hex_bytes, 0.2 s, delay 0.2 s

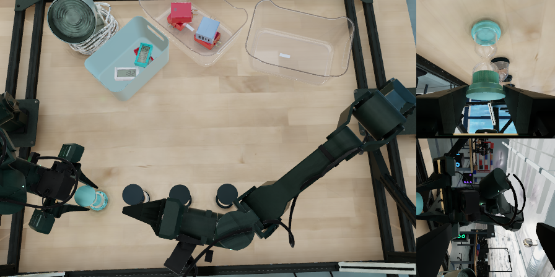R -124 662 51, -98 -1 19, 0 -100 -1, 79. L -256 813 96, 69 69 -22, 30 0 96, 46. Camera 909, 1 96 27, 100 -1 0

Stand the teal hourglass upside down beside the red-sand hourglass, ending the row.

8008008008008008000007ED7FA7FE7FA7D8801385
